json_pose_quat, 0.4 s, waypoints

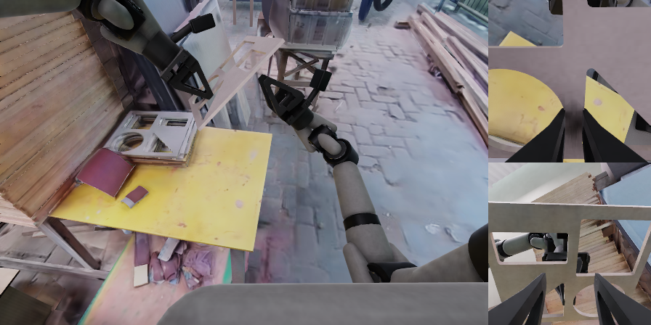R 553 8 234, 9 71 70, 93 19 -30, 42. L 523 135 225, -2 -67 -74, -92 -27 27, 14. Base. Camera 65 59 482, 70 0 -71, 0 -100 0
{"right": {"position": [0.553, 0.008, 0.234], "rotation": [0.747, -0.338, -0.186, -0.541], "gripper": 0.042}, "left": {"position": [0.523, 0.135, 0.225], "rotation": [0.303, 0.774, -0.523, 0.190], "gripper": 0.014}, "base": [0.000, 0.000, 0.000]}

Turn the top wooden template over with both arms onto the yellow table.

{"right": {"position": [0.553, 0.011, 0.237], "rotation": [0.754, -0.323, -0.185, -0.541]}, "left": {"position": [0.519, 0.128, 0.227], "rotation": [0.312, 0.759, -0.538, 0.193], "gripper": 0.000}}
